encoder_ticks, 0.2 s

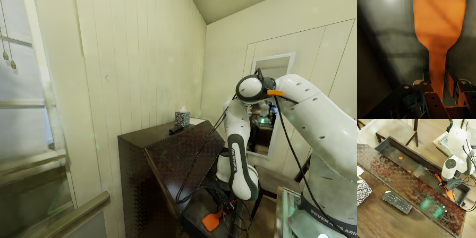R joints 2 40 6 -157 1 195 108, 305 62 24, -5 6 -100, 98 -20 -6, 26. Camera 159 568 642, 70 -68 -19, -69 -72 4
2073,2502,2112,262,2062,4265,3278,26

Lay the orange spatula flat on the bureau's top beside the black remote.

2061,2486,2145,260,2063,4256,3282,0
